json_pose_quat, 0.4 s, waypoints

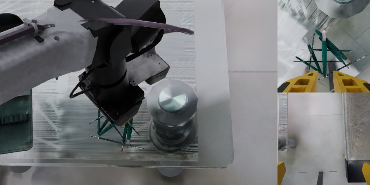R 279 -357 306, 49 0 -87, -3 -100 -1, 94. L 279 85 60, 0 0 -100, -73 -68 0, 17. Camera -5 1 696, 44 7 -89, 3 -100 -6
{"right": {"position": [0.279, -0.357, 0.306], "rotation": [0.003, -0.967, 0.014, -0.253], "gripper": 0.094}, "left": {"position": [0.279, 0.085, 0.060], "rotation": [0.001, -0.916, 0.401, -0.002], "gripper": 0.017}}

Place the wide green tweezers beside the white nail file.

{"left": {"position": [0.280, 0.089, 0.016], "rotation": [-0.001, -0.915, 0.404, 0.004], "gripper": 0.019}}
